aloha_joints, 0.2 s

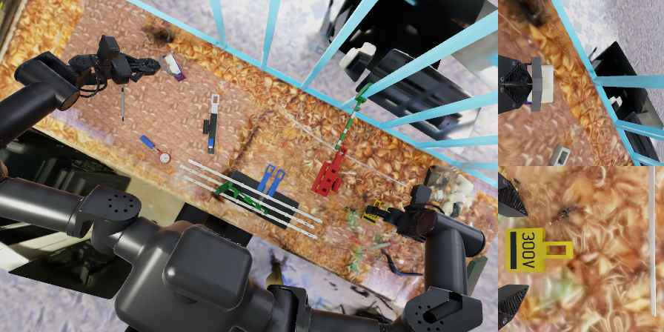R joints 50 -129 -15 -77 -116 59 11, 376 -512 41, -11 -2 -99, 7 -100 1, 81. L joints -34 109 -64 -103 77 0 -29, 418 488 119, 61 -39 -69, -53 -84 0, 0. Camera 295 32 996, -1 -1 -100, 52 -86 0
[-0.590, 1.895, -1.115, -1.789, 1.338, 0.003, -0.514, 0.00, 0.874, -2.245, -0.261, -1.337, -2.019, 1.033, 0.186, 0.78]

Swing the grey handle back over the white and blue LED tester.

[-0.591, 1.894, -1.073, -1.805, 1.335, 0.061, -0.506, 0.00, 0.874, -2.245, -0.261, -1.337, -2.019, 1.033, 0.186, 0.78]
